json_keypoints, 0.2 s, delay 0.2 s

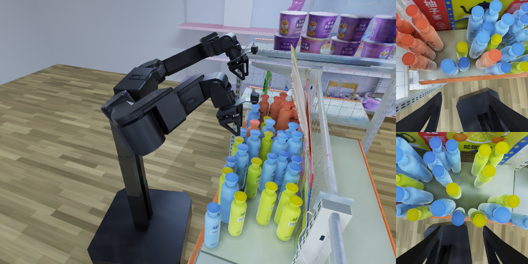R 556 -286 334, 45 -6 -89, -15 -99 0, 54. L 587 103 375, 49 -16 -85, -31 -95 1, 57. Base. Camera 503 -959 770, -10 82 -56, 99 12 0
{"right": {"points": [501.9, -278.3, 440.4, 561.5, -249.6, 333.7, 550.8, -322.4, 333.5]}, "left": {"points": [528.1, 122.6, 477.4, 575.7, 66.3, 375.3, 599.2, 139.4, 374.7]}, "base": [0.0, 0.0, 0.000]}

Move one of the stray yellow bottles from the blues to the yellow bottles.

{"right": {"points": [536.7, -267.2, 406.7, 591.3, -242.5, 296.5, 573.0, -313.1, 295.7]}, "left": {"points": [528.3, 122.7, 477.5, 575.4, 65.4, 375.3, 599.5, 140.3, 374.7]}, "base": [-0.1, 0.0, 0.000]}
